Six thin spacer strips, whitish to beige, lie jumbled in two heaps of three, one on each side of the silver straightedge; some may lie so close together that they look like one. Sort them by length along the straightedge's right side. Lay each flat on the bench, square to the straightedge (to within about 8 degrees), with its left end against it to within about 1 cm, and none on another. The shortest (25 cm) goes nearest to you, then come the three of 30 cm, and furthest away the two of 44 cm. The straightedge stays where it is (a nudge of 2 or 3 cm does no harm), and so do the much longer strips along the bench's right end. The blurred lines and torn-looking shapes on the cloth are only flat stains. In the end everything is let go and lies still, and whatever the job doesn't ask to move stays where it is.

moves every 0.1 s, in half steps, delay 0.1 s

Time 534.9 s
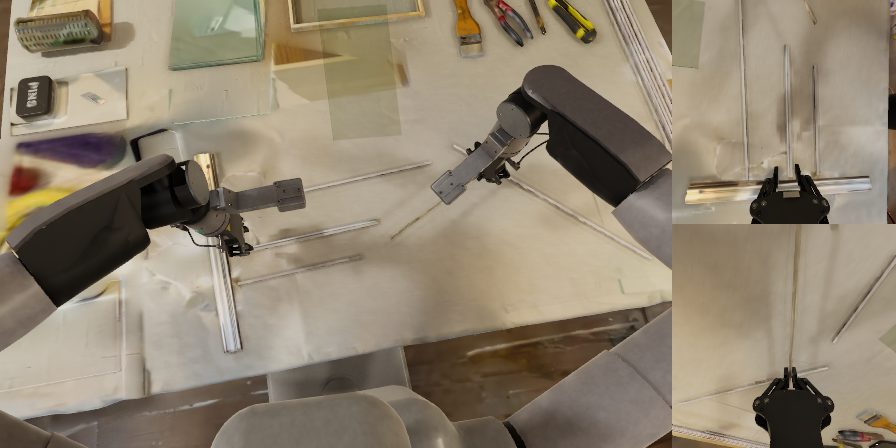C573 R568690330507600506443499582005e608608262 L454689298513599503521500402030e396594238

R432502489499508498496 L454494495e459532472
R432502489497508499496 L460496494
R432502489498508501496 L460496494
R432502491500508500496 L455496494
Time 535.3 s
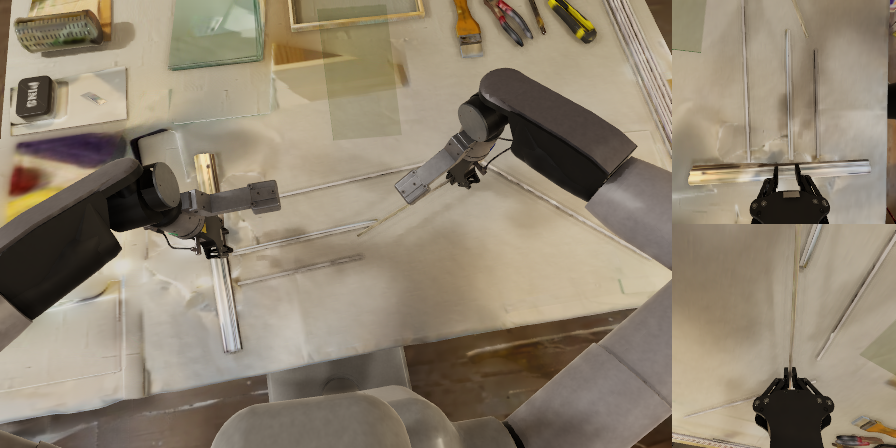C573 R555690328507600504450500587005e601605267 L445688297513599503521500402030e389598233

R433502488500508500496e456472524 L454496495e472528471
R432500489499508498496e452470524 L454494496e470534472
R439498492500508496496 L461496496
R433500493502508499496 L457496497
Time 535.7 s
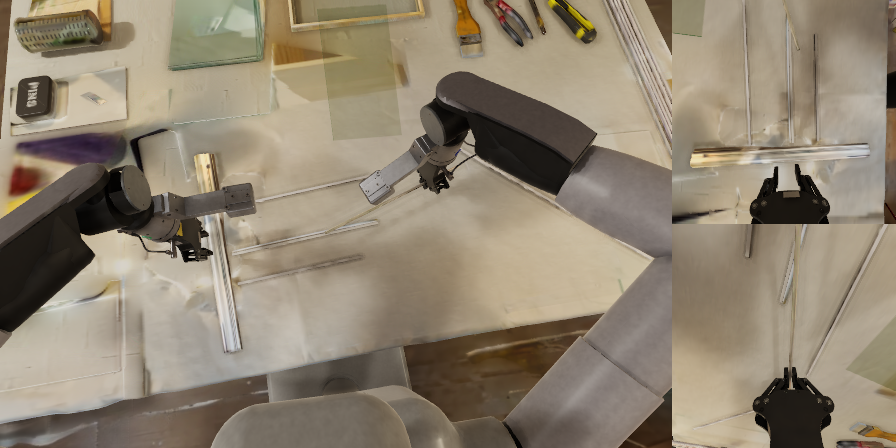C573 R541690326508600504456500590005e593602272 L436688295513599503520500402030e385601227

R432502491500510500496 L454494496
R433500488500510500496 L453494497
R432500491500508500496e445480518 L453494497e481524473
R432502491500508500496e440478518 L453494497e482528475
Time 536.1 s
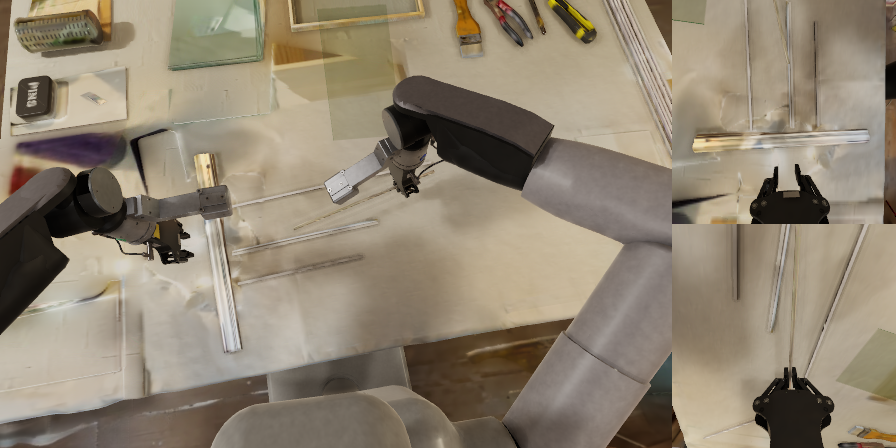C573 R529690324508600503462500593005e585600276 L428687294512599503520500402030e382603222

R438500495501510497496 L459494497
R437500491499510498496 L456496496
R432500491500510500496 L453496497
R458502495 L471496500
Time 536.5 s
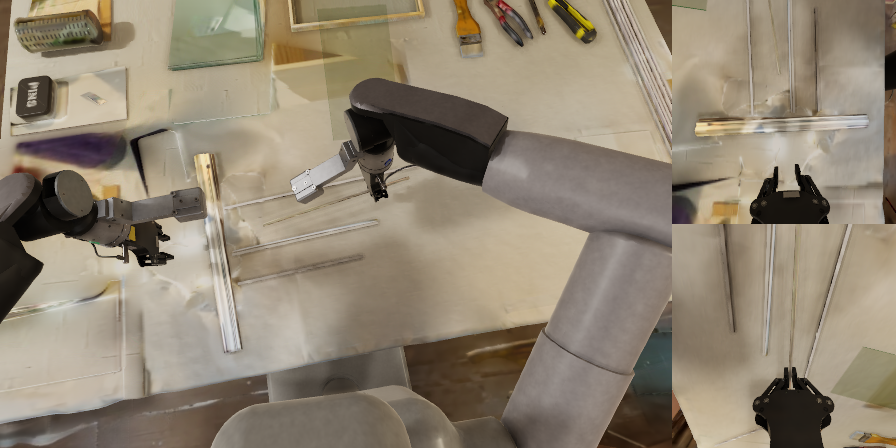C573 R515690322508600502470500596005e574598280 L418686293513599503520500402030e379607216

R464504494500504500496e462490504 L475496498
R463506495500506500496e458488504 L472498497
R462502498501504497496 L471498498
R478502499 L482498499e496514495
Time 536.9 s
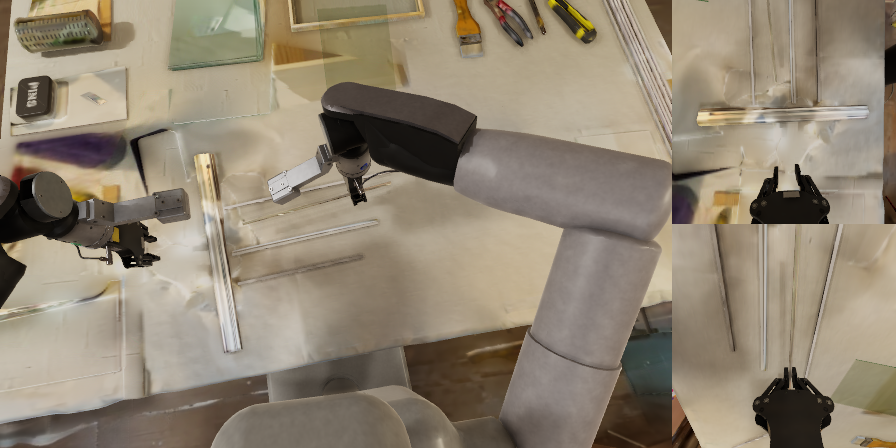C573 R507690321508600502473500596005e567597281 L413685292513599503521500402030e378609214

R481506497500504500496 L485498500e494514496
R480508496 L487498499
R480508496 L485498500
R483506497500502500496e480494500 L487498501
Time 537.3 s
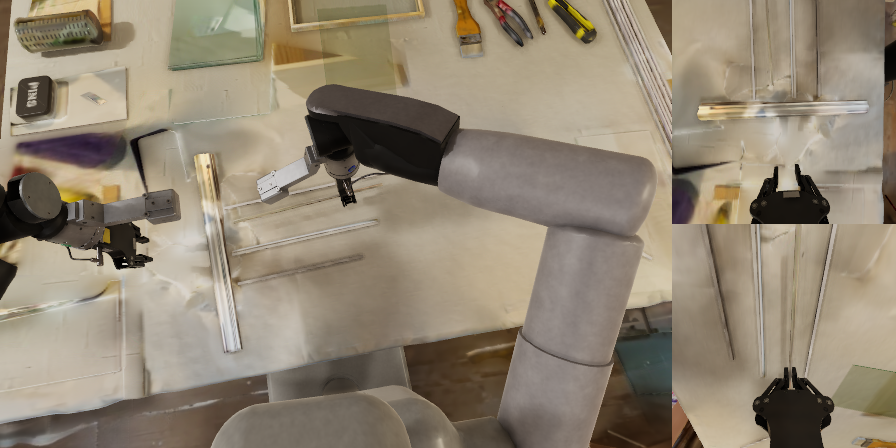C573 R504691321508600502475500597005e563597282 L410685292513599503521500402030e378610213

R486504498e479492498 L489498500
R489504500501502497496 L488500499
R488504499 L488500499
R488506497500502500496 L488500499
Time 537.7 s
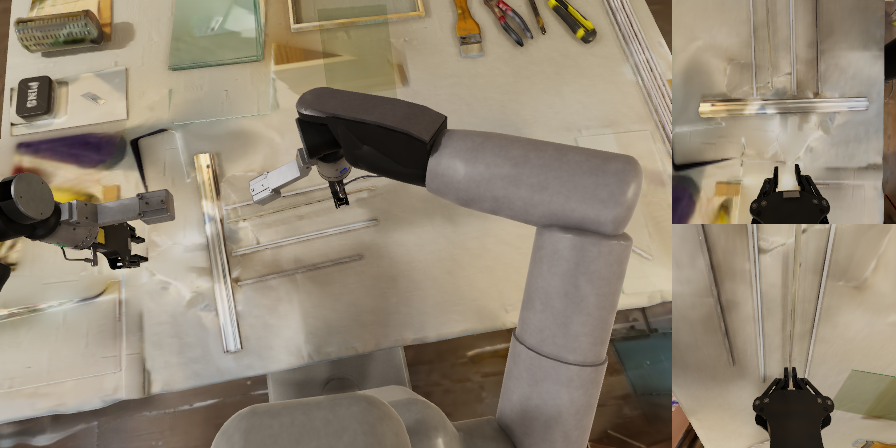C573 R501692320509600502476500597005e560597282 L408685292513599503521500402030e377611212

R491504500 L492500501
R497502499 L496500502
hold
hold
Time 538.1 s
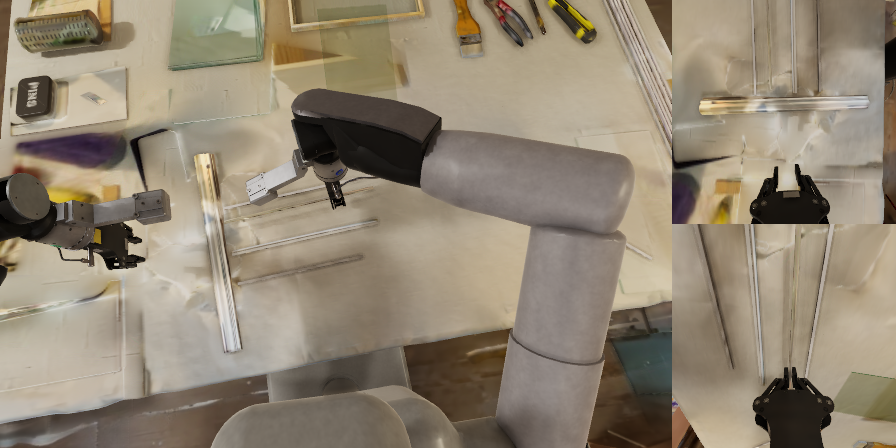C573 R500693320509600502477500597005e558598283 L407685292513599503521500402030e377611211

hold
R502512499500502496496
R502524499500502491496
R500528500502500490496
R500526500503500492496
R500518500
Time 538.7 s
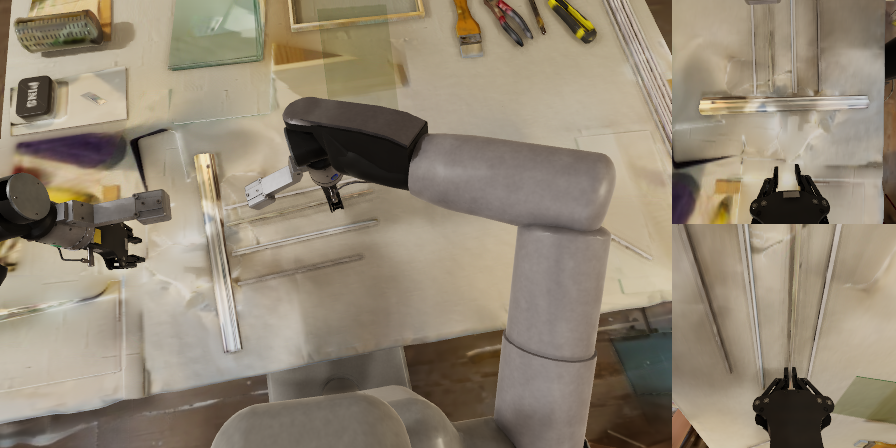C573 R500697320513599503478500598005e556599283 L407685292513599503521500402030e377611211

R500510500
R496504502
R494504501
R496504500
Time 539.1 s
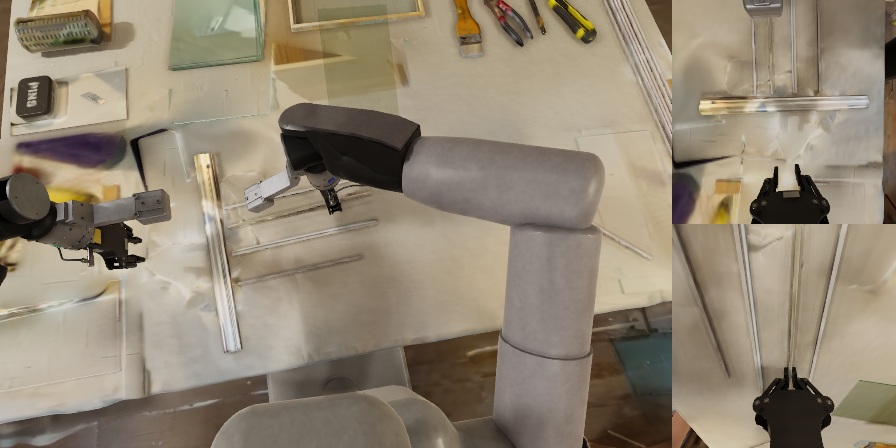C573 R499699320515599503478500598005e554600284 L407685292513599503521500402030e377611211

R498504501
R500502500499500498514
R500502500499500498512
R500502500500500500509
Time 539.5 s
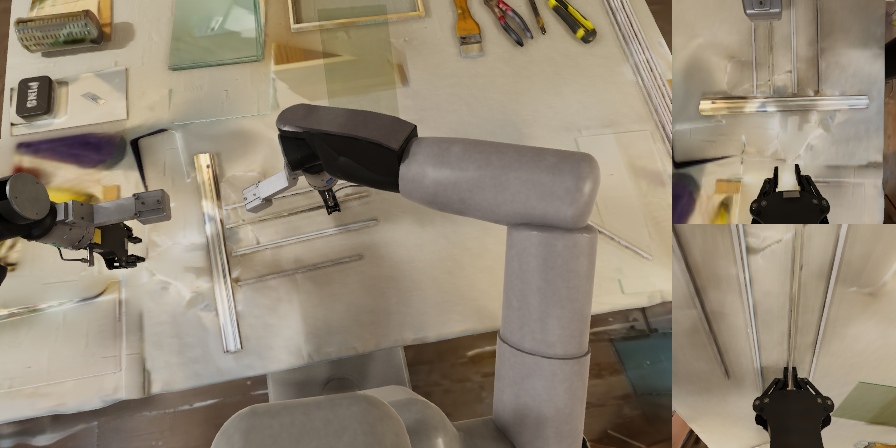C573 R499699320515599503478500598011e553600284 L407685292513599503521500402030e377611211

hold
hold
hold
R500490500
R500482500
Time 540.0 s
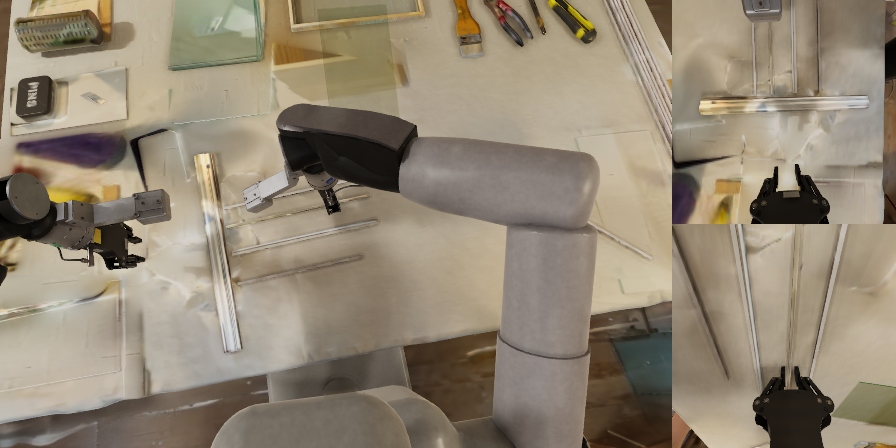C573 R499699320515599503478500598015e553600284 L407685292513599503521500402030e377611211

R501464502
R501452502
R499466503
R500486504
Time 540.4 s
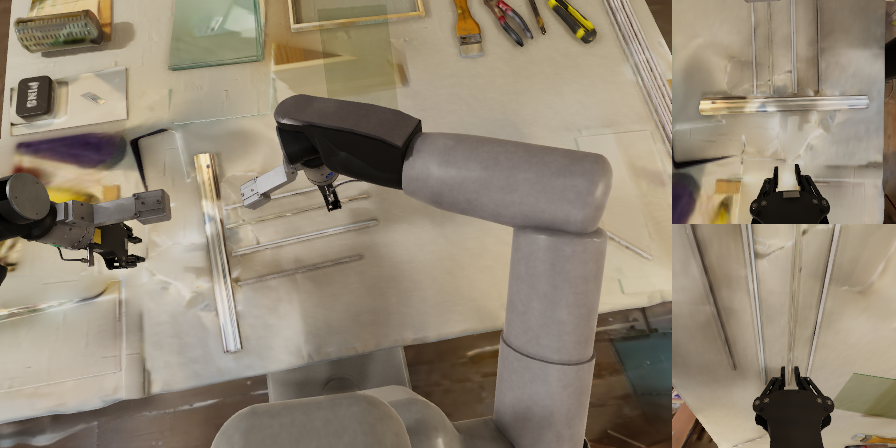C573 R499693320515599503478501598015e554597282 L407685292513599503521500402030e377611211

hold
hold
R518494505499504503506
R536492506498510505506
R554492508499514507500
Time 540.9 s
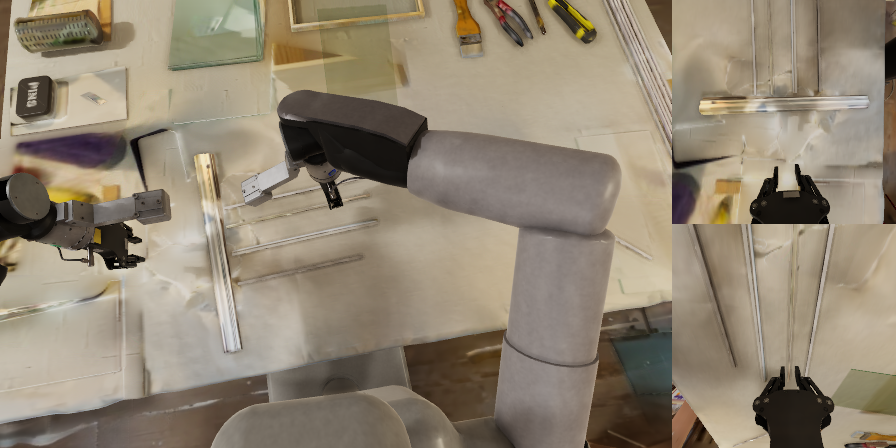C573 R502691320513599502481501598020e558596281 L407685292513599503521500402030e377611211

R564494511500516509500
R568496511499518512500
R568498511499520512500
R566498510499518512500
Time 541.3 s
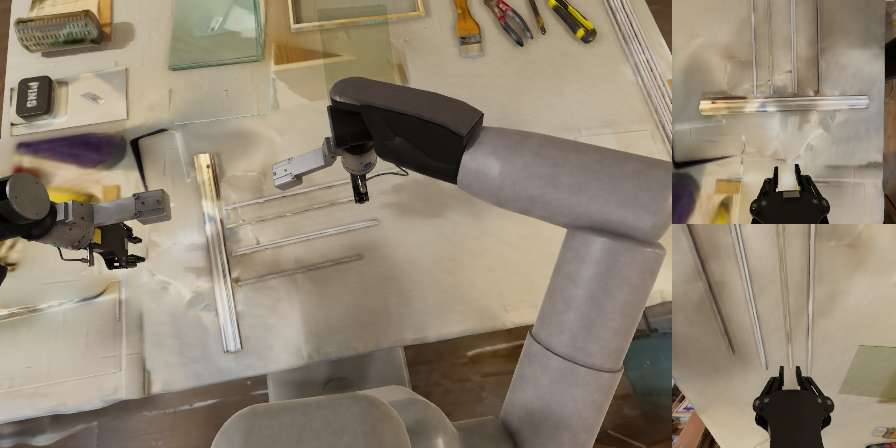C573 R515690323506600500492500600021e572596279 L407685292513599503521500402030e377611211

R566498510500518509500
R566500510500518511500
R566500510500518511500
R566500510500518511500
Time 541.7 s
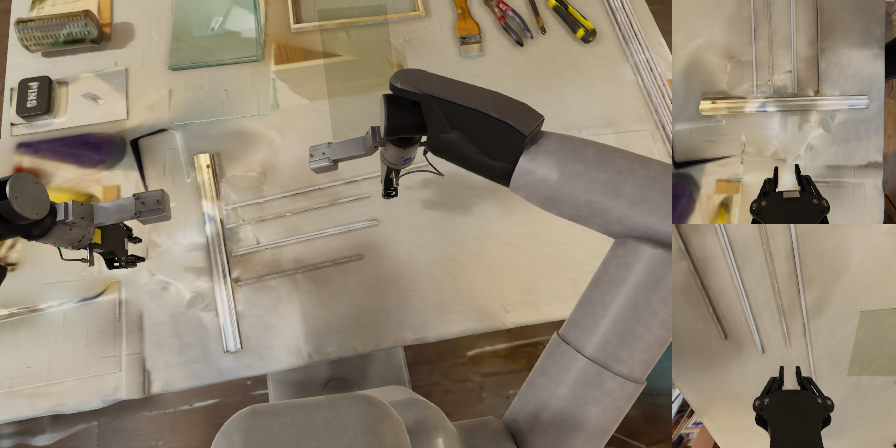C573 R528690325499600500504500600021e585598275 L407685292513599503521500402030e377611211

R566498510500518511500
R566500510500518511500e567532470
R567500512502518510500e567536468
R562502507501518513500
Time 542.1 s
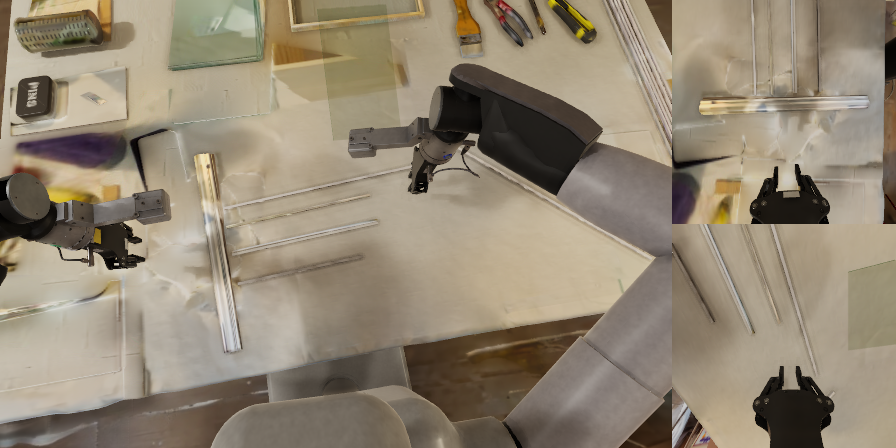C573 R541690327492600502516500599021e598602269 L407685292513599503521500402030e377611211

R565500508501518513500
R566500510502518510500
R566500510502518510500
R567498512502518510500e546538462
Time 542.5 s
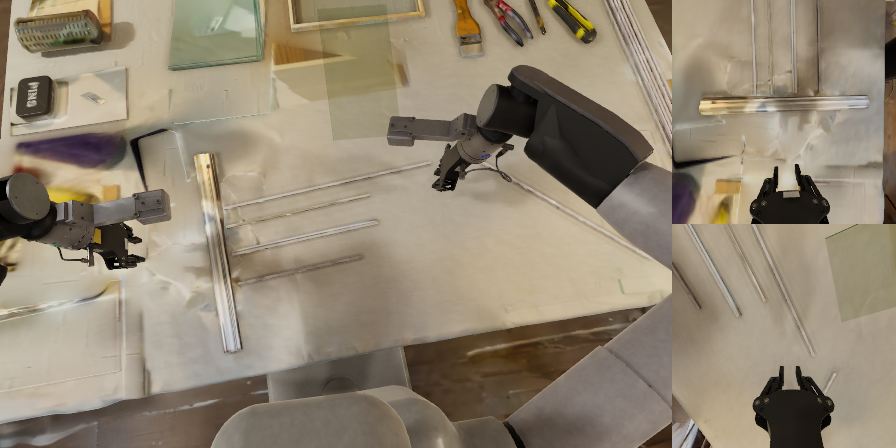C573 R553690329485599504528500596021e608608261 L407685292513599503521500402030e377611211

R568498511502520510500e544542461
R564502511503520512500
R566502510505518511500
R567500512505518511500
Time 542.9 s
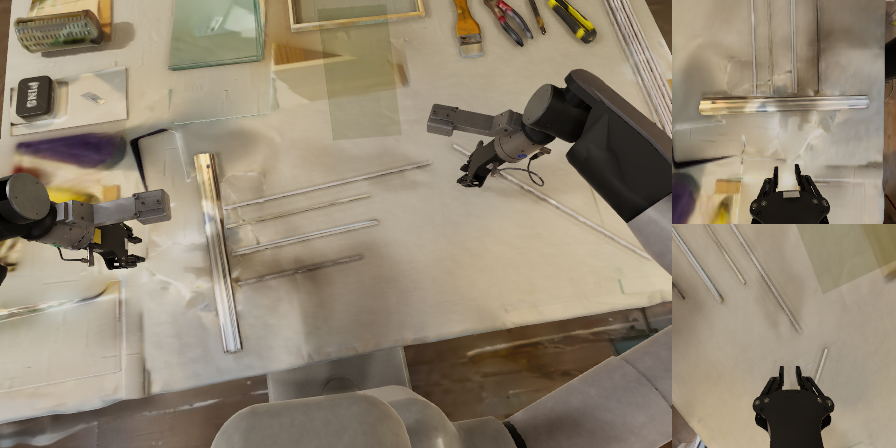C573 R567690331479597509540500592021e615614254 L407685292513599503521500402030e377611211

R567500512505518511500
R541500508502512505500
R536502506502510505500
R538502507502510505500
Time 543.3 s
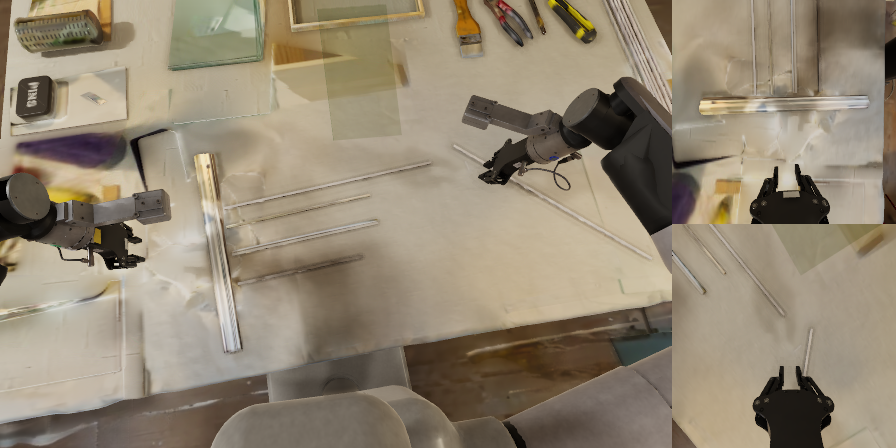C573 R575690332475596513547500588021e619618249 L407685292513599503521500402030e377611211

R545504506502512505500
R526500504502508504500
R521502502502506504500
R521504504501506502500
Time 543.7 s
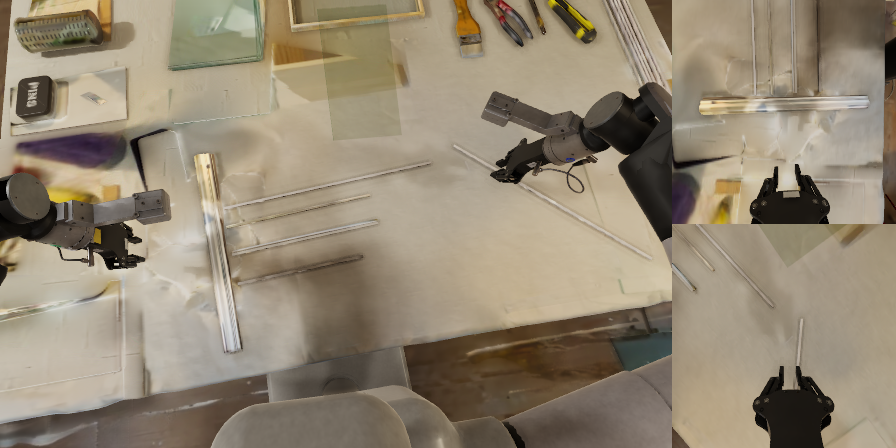C573 R582691333473595516552500585021e621620246 L407685292513599503521500402030e377611211

R521506504501506502500
R517504503501504502500e506514493
R517504503501504502500
R516506502502506504500
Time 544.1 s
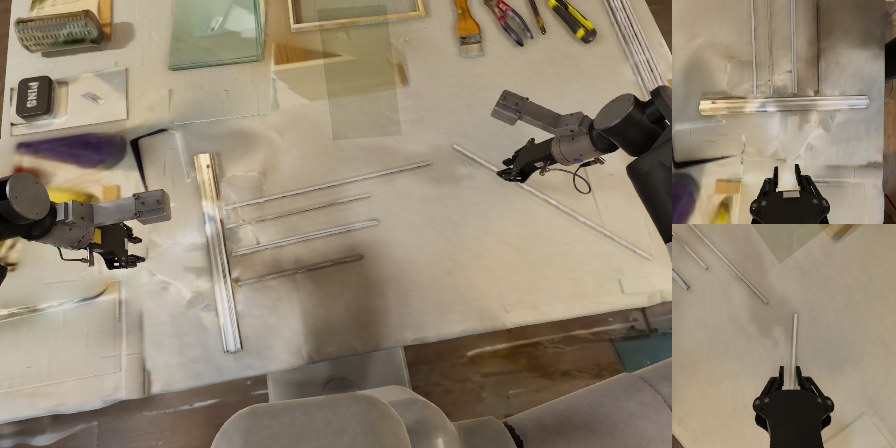C573 R585691334472594518555500584021e621622245 L407685292513599503521500402030e377611211

R515506500
R514504502
R508502503
R504502500
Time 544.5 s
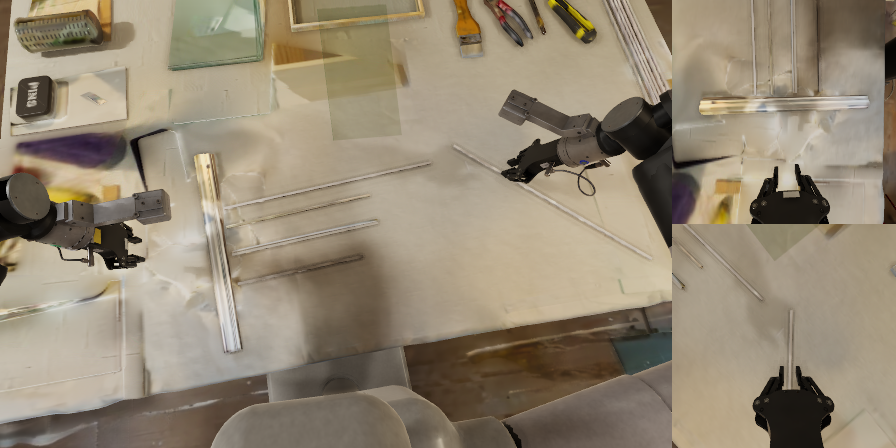C573 R588692335472594519556500583021e622623244 L407685292513599503521500402030e377611211

hold
hold
R502506499500502500500
R504512500
R504516498
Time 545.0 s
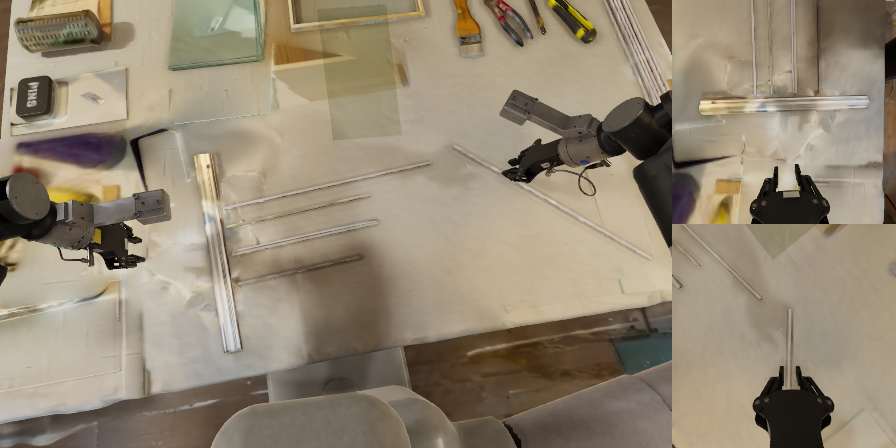C573 R588693335472594520557500582021e622623244 L407685292513599503521500402030e377611211

R502516499
R502516499
R500514500
R500514500
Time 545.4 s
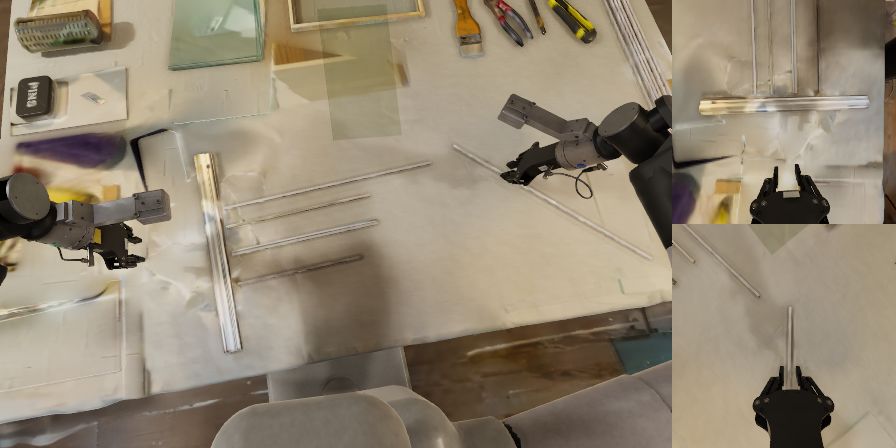C573 R588696335472594519557500582021e622624244 L407685292513599503521500402030e377611211

R500516500
R500514500
R502510499
R500508500
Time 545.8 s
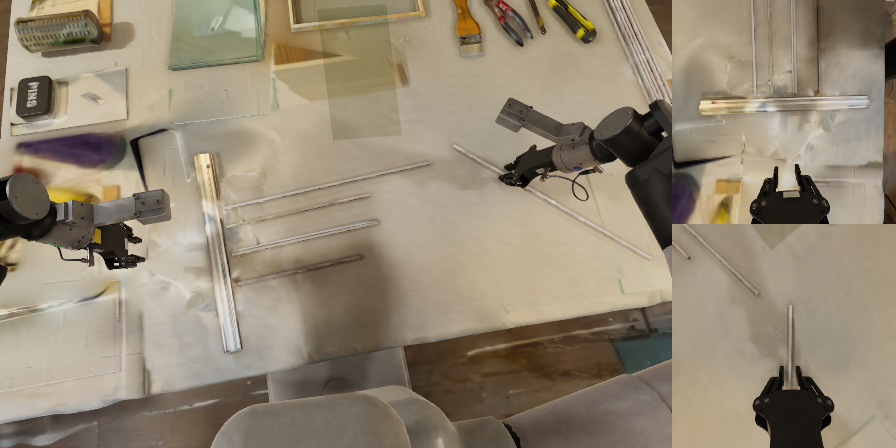C573 R588698335472594519557500582021e622624244 L407685292513599503521500402030e377611211

R500508500
R500508500
R500508500
R500500500
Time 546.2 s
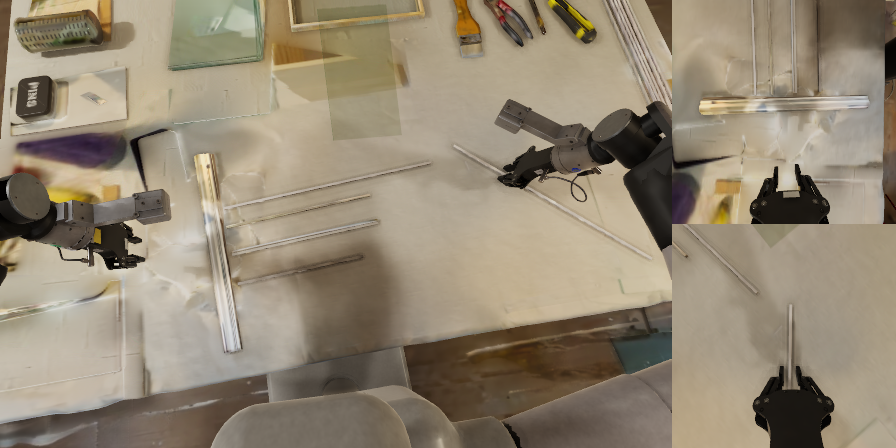C573 R588699335472594520557500582021e622624244 L407685292513599503521500402030e377611211

R500500500
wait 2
R500502500
R500504500
R500506500500500500480
R502510499500500500480
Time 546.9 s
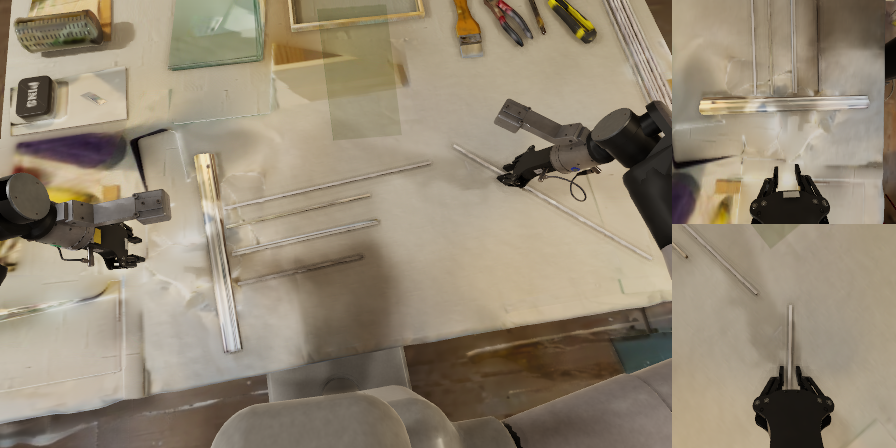C573 R588699335472594520557500582011e622624244 L407685292513599503521500402030e377611211

R500506500500500500490
R500504500
R502494499
R501482497
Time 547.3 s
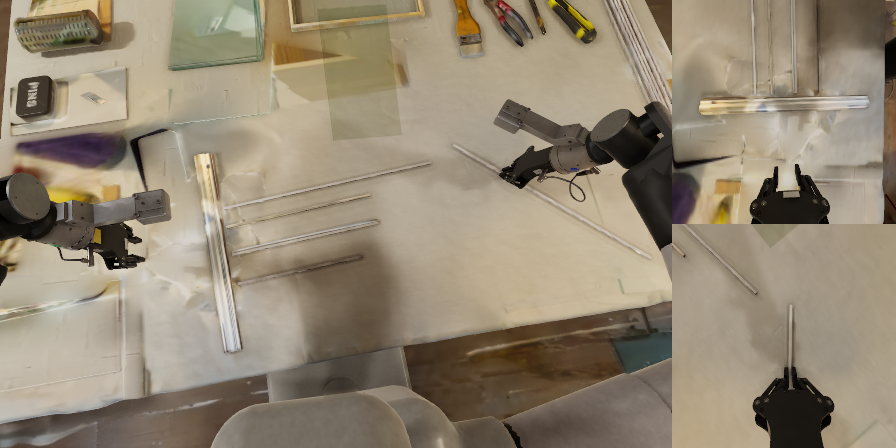C573 R588699335472594520557500582005e622624244 L407685292513599503521500402030e377611211

R500458500
R497438503
R498454505
R498480505
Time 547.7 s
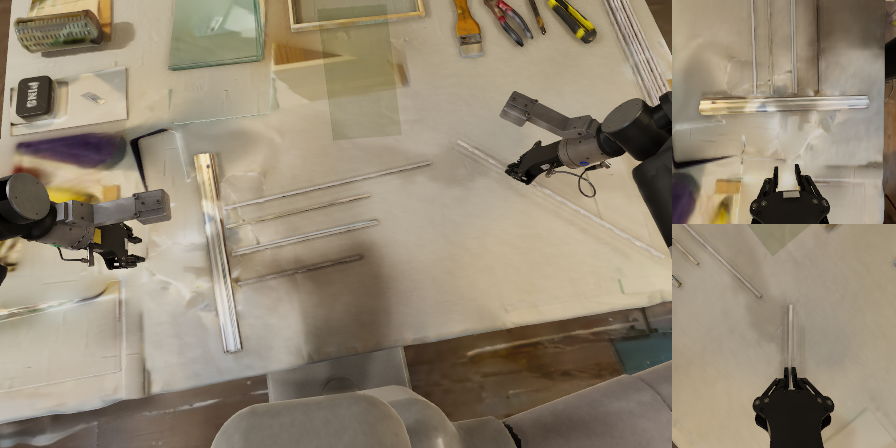C573 R588691335472594519557500582005e622623244 L407685292513599503521500402030e377611211

hold
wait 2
R480496500501496502497
R461496500500492500497
R444496501502488499497
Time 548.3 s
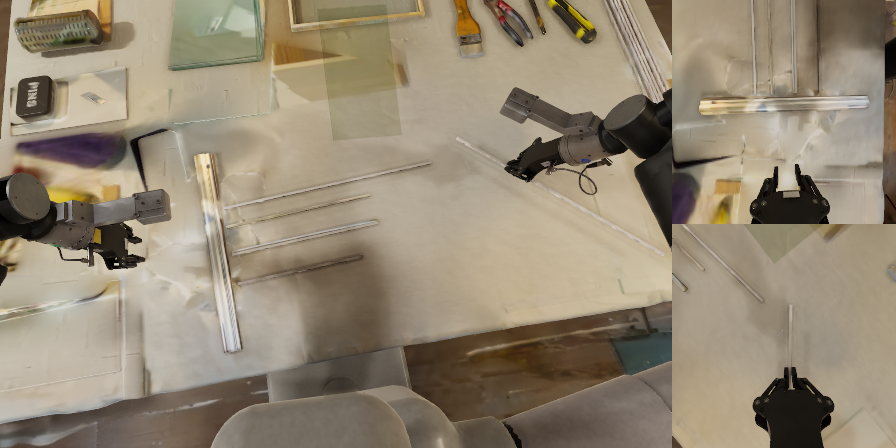C573 R586690335471594519556500583005e622623244 L407685292513599503521500402030e377611211

R435498501502486499497
R434500499500486500497
R432500500500486500497
R432500500500486500497
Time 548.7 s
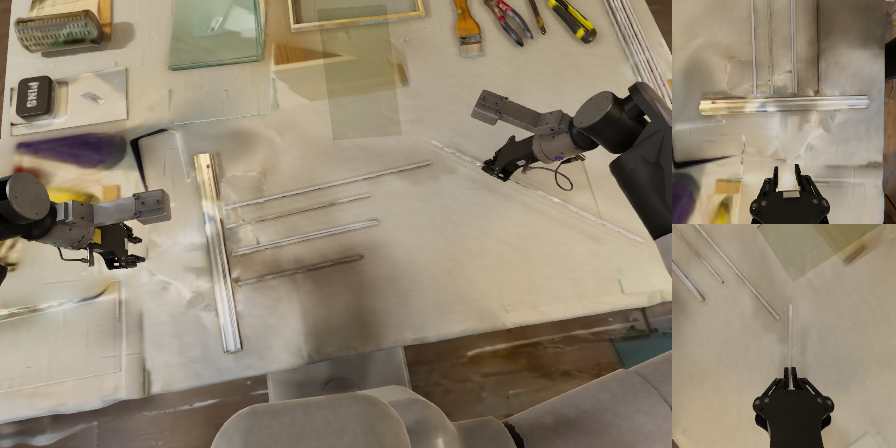C573 R574690335470594517548500587005e620620248 L407685292513599503521500402030e377611211

R431500498499486498497
R432502500499486498497
R432502500500486500497
R432502500500486500497
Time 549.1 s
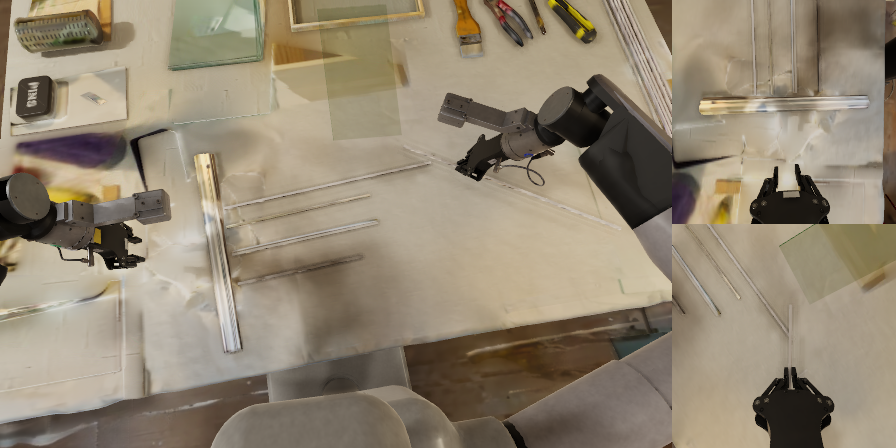C573 R560690335469594514540500592005e616618254 L407685292513599503521500402030e377611211

R431500498500486500497
R431500498500484500497e476502535
R432502500500486500497e476506535
R431504498500486500497
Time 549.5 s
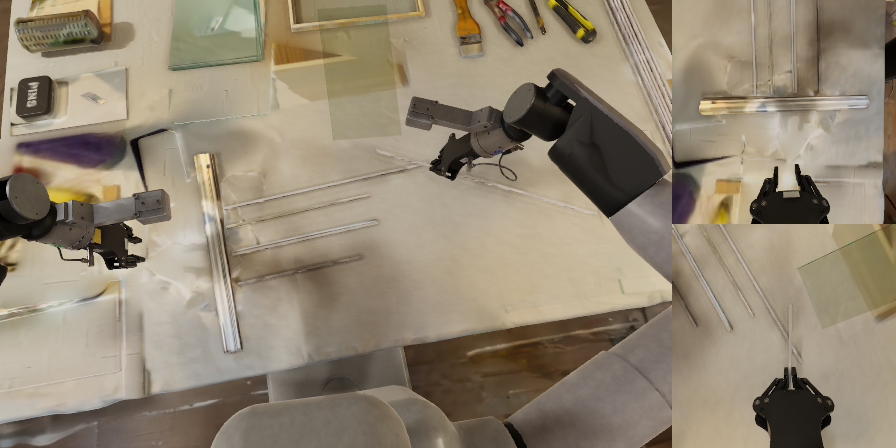C573 R545690335467594511530500595005e611616261 L407685292513599503521500402030e377611211

R432504500500486500497
R432500500500486500497
R433500502500486500497
R433500502500486500497
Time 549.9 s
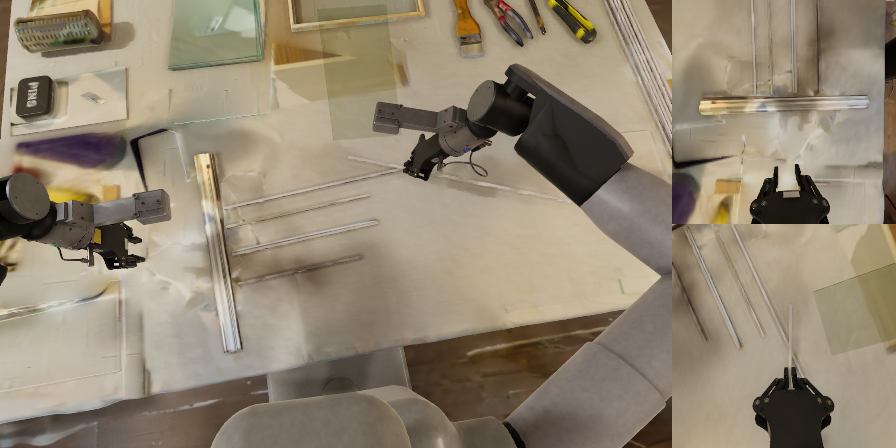C573 R534690334467594508522500598005e605616267 L407685292513599503521500402030e377611211

R433502502500486500497
R430500501500486500497
R430500501500488500497
R430500501501486502497e459512531
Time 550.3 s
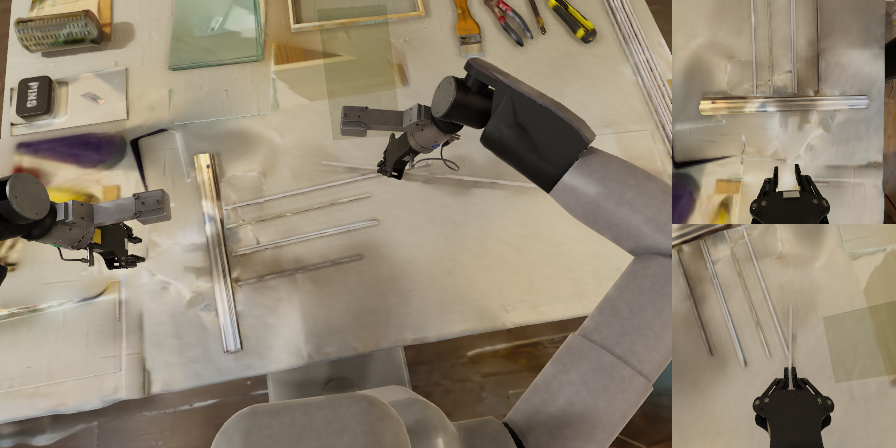C573 R519690334466594504512500599005e596615275 L407685292513599503521500402030e377611211

R433502502501486502497e458514532
R431504498500486500497
R431502498500486500497
R429500499500486500497
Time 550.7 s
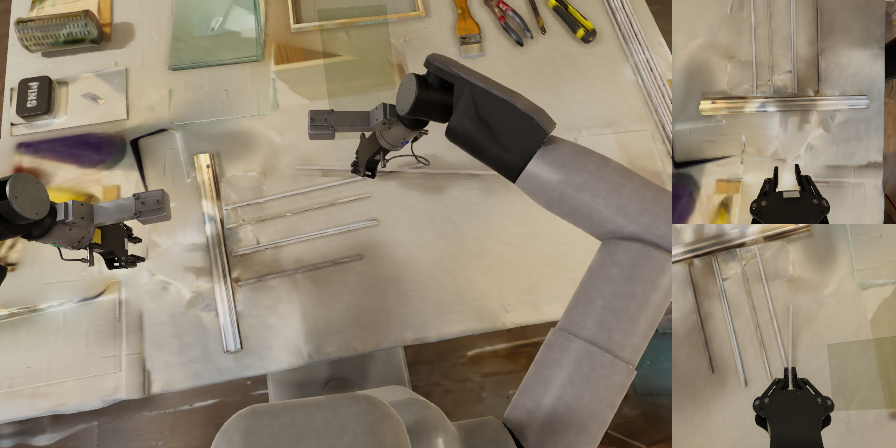C573 R507690334466594501503500600005e589616280 L407685292513599503521500402030e377611211

R432500500500488500497
R429500499500486500497
R430500501500486500497
R432502500500486500497
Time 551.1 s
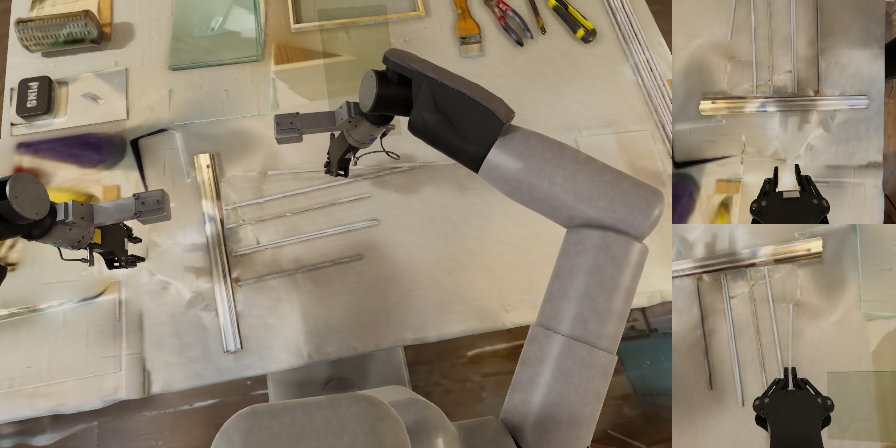C573 R492690334466594498493500600005e576616285 L407685292513599503521500402030e377611211

R432502500500486500497
R436504500500488500497
R445504500500490500497
R458504499500492500497
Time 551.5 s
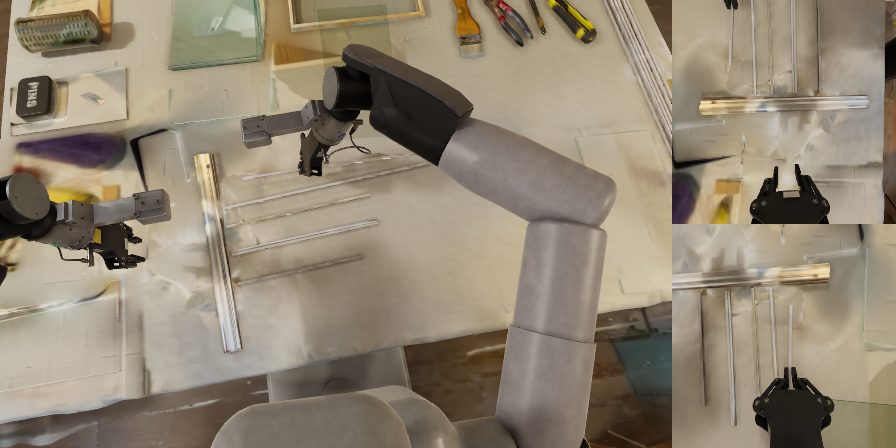C573 R480690334466594495484500599005e565616288 L407685292513599503521500402030e377611211

R476502500
R480504500500496500497
R478506501
R478508499500496500497
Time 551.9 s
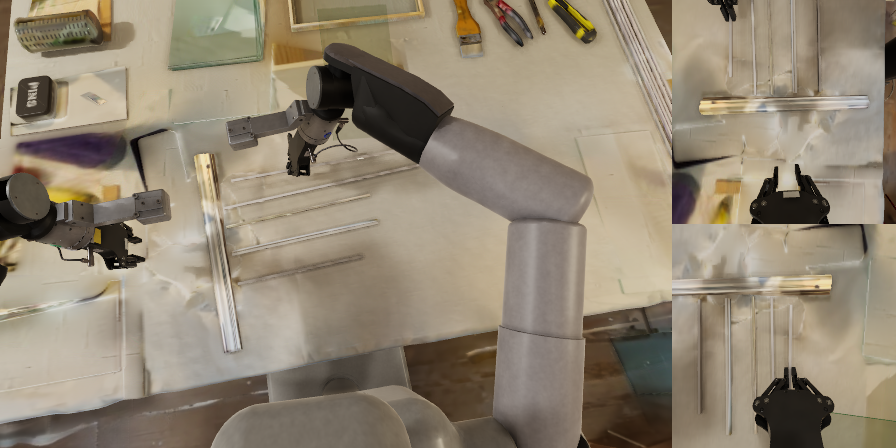C573 R476691334467594494482500598005e560617289 L407685292513599503521500402030e377611211

R482506499
R485506500500496500497
R485506500
R487506499500496500497
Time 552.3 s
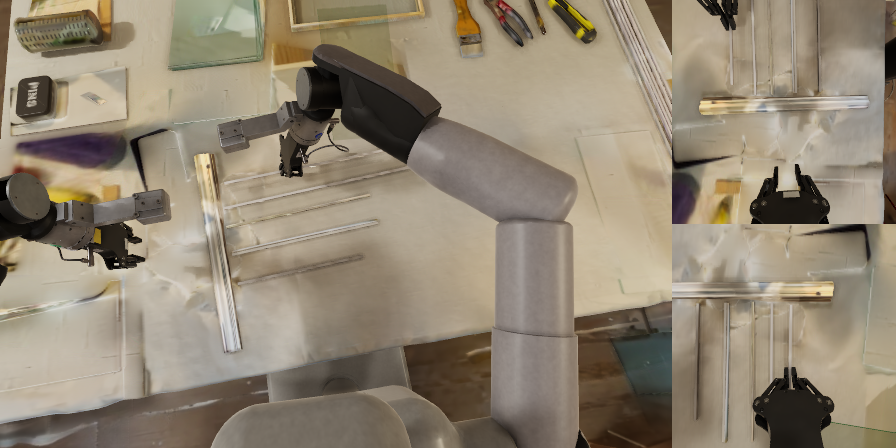C573 R472692334467594493479500598005e556618289 L407685292513599503521500402030e377611211

R487506501
R492504501
Re495492498
Re497490499
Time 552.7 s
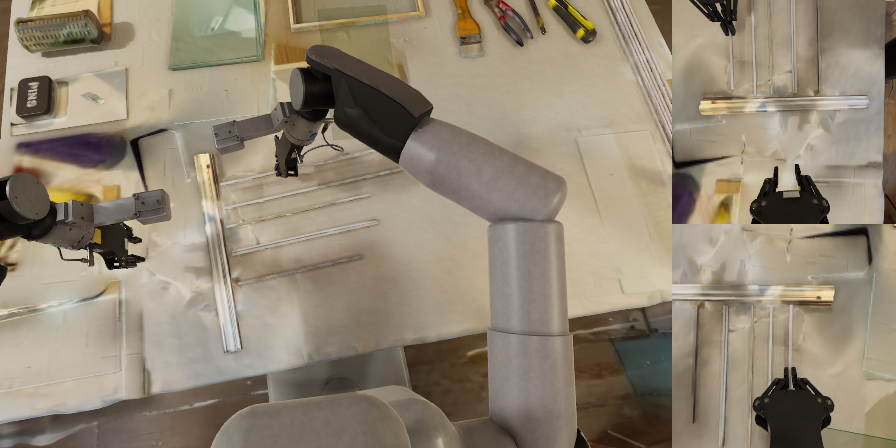C573 R470692334467594492478500598005e554618289 L407685292513599503521500402030e377611211

hold
hold
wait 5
R504514500501500497497
R507528501501500493497
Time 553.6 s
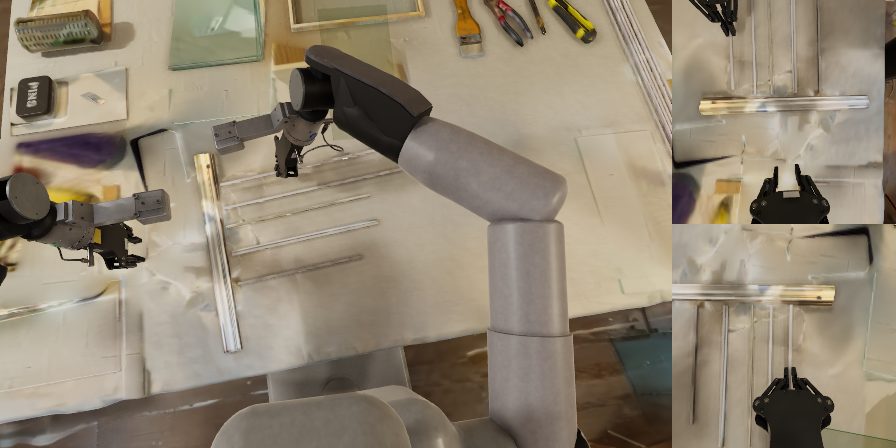C573 R471693335467594493478499598005e553617289 L407685292513599503521500402030e377611211

R504532498501500493497
R498528496501500493497
R495520498
R489512496
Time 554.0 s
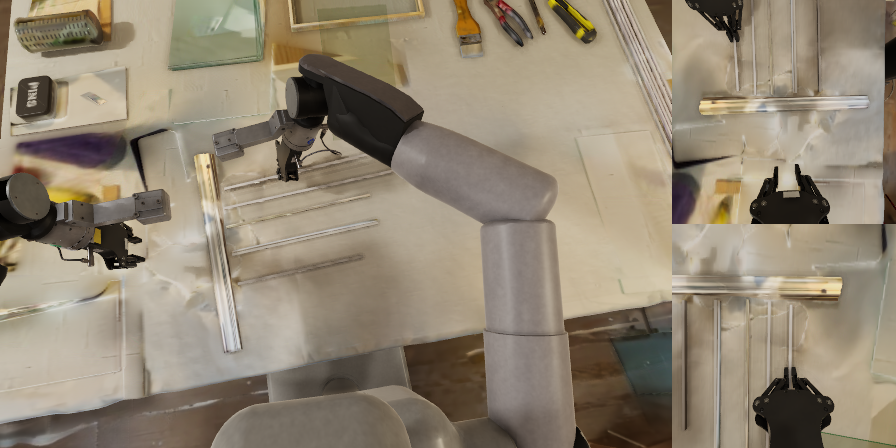C573 R471697334471595494478499597005e552618289 L407685292513599503521500402030e377611211

R490506498
R492504497
R497504497
R499506498
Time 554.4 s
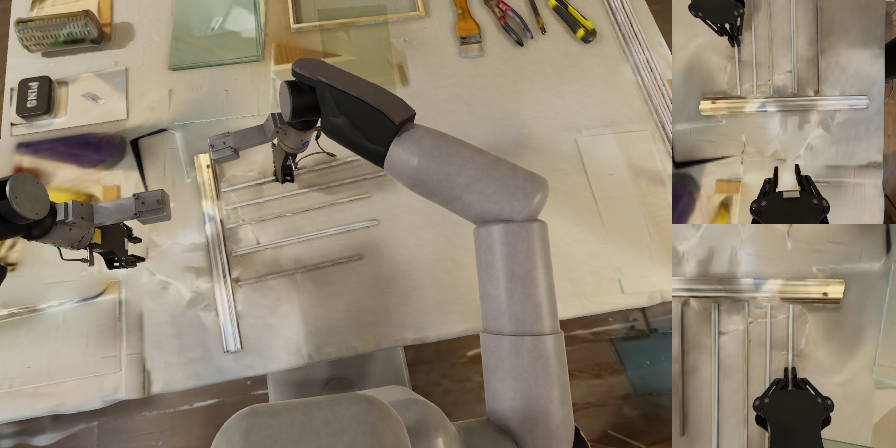C573 R469698334471596494478499597005e550619289 L407685292513599503521500402030e377611211

R499504498500500500514
R499504498500500500512
R501504497499500498509
hold
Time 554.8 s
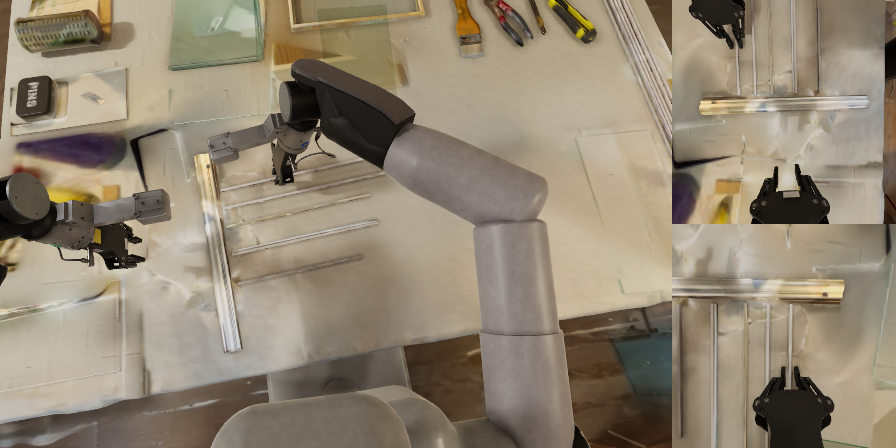C573 R469699334471596494478499598015e550619289 L407685292513599503521500402030e377611211

hold
hold
R503492501
R501482502
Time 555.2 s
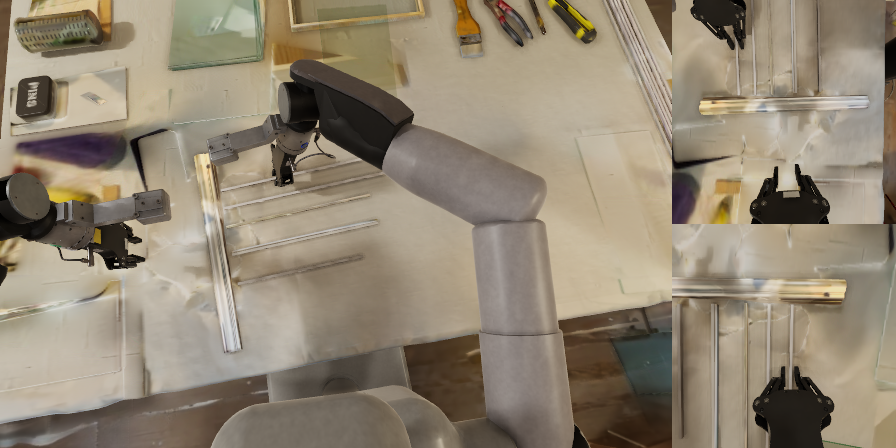C573 R469699334472596494478500597015e549619289 L407685292513599503521500402030e377611211

R499462503
R499450503
R499450503501500502517
R503456501501500502517
